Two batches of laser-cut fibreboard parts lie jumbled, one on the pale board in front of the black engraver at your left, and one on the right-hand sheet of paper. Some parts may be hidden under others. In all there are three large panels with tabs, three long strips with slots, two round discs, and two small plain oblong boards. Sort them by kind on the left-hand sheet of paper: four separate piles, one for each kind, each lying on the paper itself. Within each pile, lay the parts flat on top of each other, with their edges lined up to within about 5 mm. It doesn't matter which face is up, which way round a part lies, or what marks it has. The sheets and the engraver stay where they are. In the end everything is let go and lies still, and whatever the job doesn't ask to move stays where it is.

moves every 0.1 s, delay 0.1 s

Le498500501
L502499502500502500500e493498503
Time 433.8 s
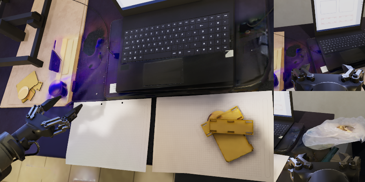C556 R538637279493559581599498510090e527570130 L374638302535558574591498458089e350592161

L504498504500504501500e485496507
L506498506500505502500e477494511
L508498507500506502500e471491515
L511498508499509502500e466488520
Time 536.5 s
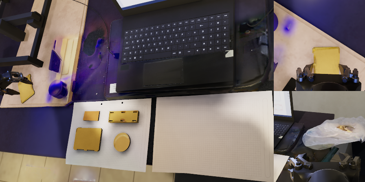C556 R538637279493559581599498510090e527570130 L277676340496600507410499457072e350552302

L502500501500500500493
L502496501
L501492500
L508475493500493500490
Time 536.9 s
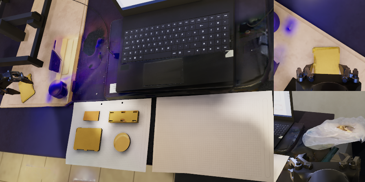C556 R538637279493559581599498510090e527570130 L278675340496600507410500457072e352548303

L516461486500486500490
L525456480500483500490
L528460473499482500490
L530463468499481499490e525446497
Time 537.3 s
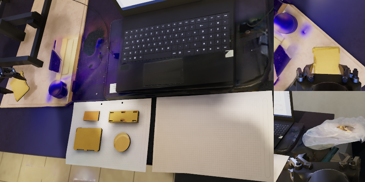C556 R538637279493559581599498510090e527570130 L285661336495600507419500441071e359534305

L530464469499482500490e524448493
L532465469500482500490
L534466470500483499490
L519480478499489499490
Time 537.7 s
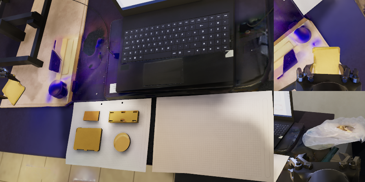C556 R538637279493559581599498510090e527570130 L299645324494600505439500421071e370515303

L505493489499496500490e502488495
L499499496e496495497
hold
hold
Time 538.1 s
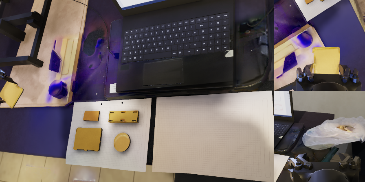C556 R538637279493559581599498510090e527570130 L300643322493600505441500419071e373510302

L499500498
hold
hold
hold
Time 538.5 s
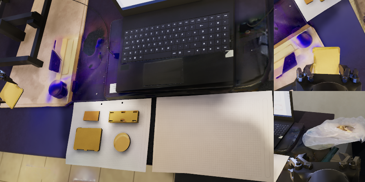C556 R538637279493559581599498510090e527570130 L300643321493600504441500419071e372509301

hold
L501503499e498500500
L505511495502498500490e494499498
L512521490503496499490e487498496
L520531484504493498490e481497493
L528536481505490497490e476497491
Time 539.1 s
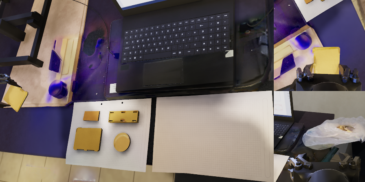C556 R538637279493559581599498510090e527570130 L303651318492599508445503416071e367509300

L537538476504488497490e472497489
L545537472503487498490e470497486
L553533470502486497490e469498485
L558527466500486497490e469499483
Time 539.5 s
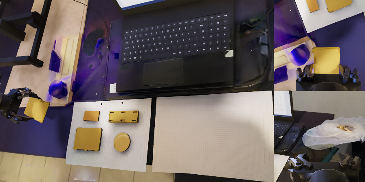C556 R538637279493559581599498510090e527570130 L317665308492599512462508408072e356508295

L559520465498486498490e469500483
L562512464497487497490e471502482
L559505465496488497490e474502483
L552499467495490498490e477503485
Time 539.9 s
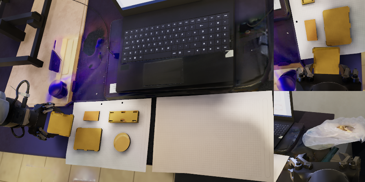C556 R538637279493559581599498510090e527570130 L336670295491599508478506403072e346508289

L544496473495493498490e481503487
L534495479496495498490e486502490
L521496488498497499490e492502494
L509498495e497500498
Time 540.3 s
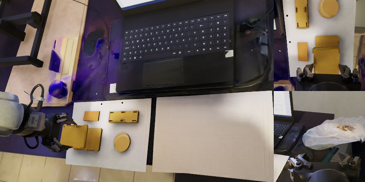C556 R538637279493559581599498510090e527570130 L351669284492600501488500401072e339510284

L503499499
hold
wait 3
L506506500
L513513500
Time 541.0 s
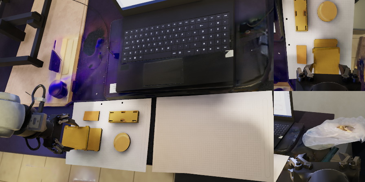C556 R538637279493559581599498510090e527570130 L353669284492600501489500401072e338511285

L514516499
L510516500e510516517
L504513500e512511516
L500511501
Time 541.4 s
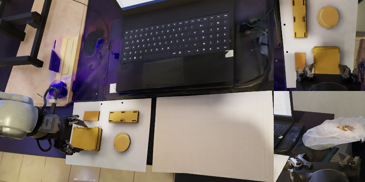C556 R538637279493559581599498510090e527570130 L357675284492600501489500401072e339516288

L499507500
L499504501
L499501501500500500514e507499505
L499501501500500500512e507499505
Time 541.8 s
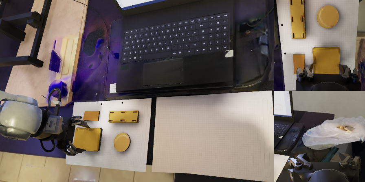C556 R538637279493559581599498510090e527570130 L357677284493600501489500401073e341519291

L498501501500500500509
L498501500
hold
hold
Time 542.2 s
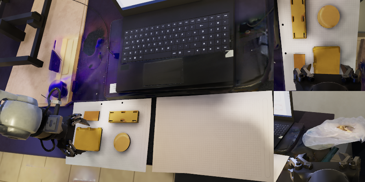C556 R538637279493559581599498510090e527570130 L357677284493600501489500401082e342517291

hold
L500495500
L500490500
L495470503499500498507
L489453506499500496507e507443470
L483445513501500495505
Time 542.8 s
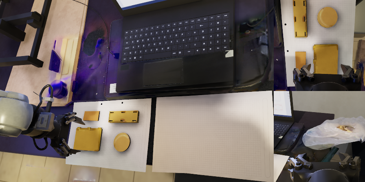C556 R538637279493559581599498510090e527570130 L355667285496600499489499401087e344506285

L480445511500500495500
L478445512500500495500
L478446514501499495500
L484468511
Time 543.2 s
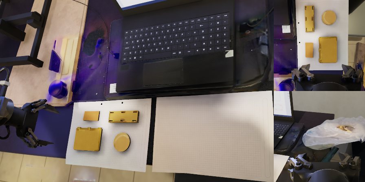C556 R538637279493559581599498510090e527570130 L349648288503600498488498401088e347488272

L492489506
hold
hold
hold
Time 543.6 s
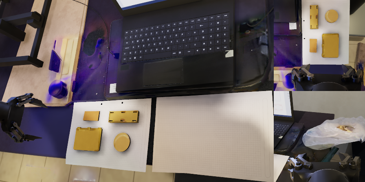C556 R538637279493559581599498510090e527570130 L346642290504600499489500401088e348483266

hold
hold
hold
hold
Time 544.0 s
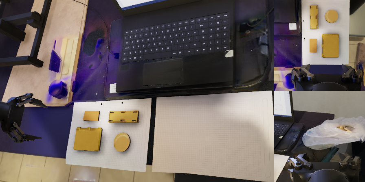C556 R538637279493559581599498510090e527570130 L346642290504600499489500401088e348483265

hold
hold
hold
hold
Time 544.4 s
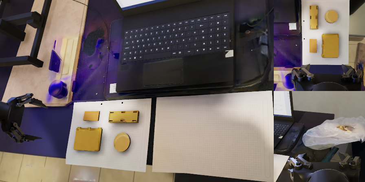C556 R538637279493559581599498510090e527570130 L346642290504600499489500401088e348483265

hold
hold
hold
hold
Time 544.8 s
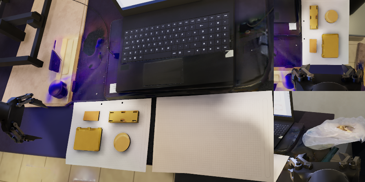C556 R538637279493559581599498510090e527570130 L346642290504600499489500401088e348483265

done
